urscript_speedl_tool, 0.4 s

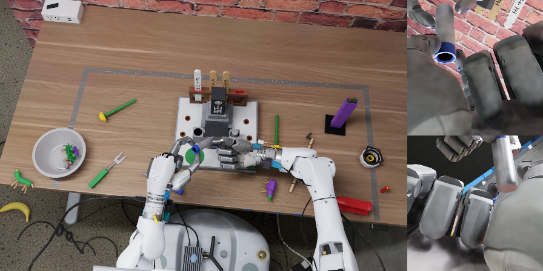R 16 1125 448, -74 -66 -14, 67 -72 -16, 33, tips -25 -142 240, -22 -182 240, -2 -142 143, 18 -144 136, 36 -150 126. L -22 1102 417, 77 24 59, -51 -31 80, 19, tips -43 149 229, -44 176 230, -14 143 136, 7 145 130, 26 152 122. Camera 1352, 0 92 38, 100 0 0

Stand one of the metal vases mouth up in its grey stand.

speedl(in_tool([-0.001, 0.002, -0.021, -0.01, 0.00, 0.00]), a=5) # right
rq_move(158) # right
set_thumb([0.000, 0.000, 0.000]) # right
set_index([0.000, 0.000, 0.000]) # right
set_middle([0.000, 0.000, 0.000]) # right
set_ring([0.000, 0.000, 0.000]) # right
set_little([0.000, 0.000, 0.000]) # right
speedl(in_tool([0.000, 0.000, 0.000, 0.00, 0.00, 0.00]), a=5) # left
rq_move(226) # left
set_thumb([0.000, 0.000, 0.000]) # left
set_index([0.000, 0.000, 0.000]) # left
set_middle([0.000, 0.000, 0.000]) # left
set_ring([0.000, 0.000, 0.000]) # left
set_little([0.000, 0.000, 0.000]) # left
